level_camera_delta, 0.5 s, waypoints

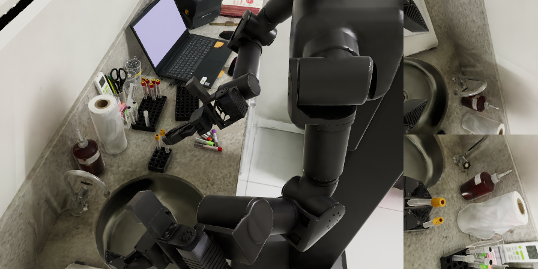R -110 818 721, -81 59 -5, 13 27 95, 11. L -172 691 336, -69 58 44, 55 1 84, 103. Camera 932, 0 74 67, 100 0 0

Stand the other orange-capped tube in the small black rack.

R468510477519492512489
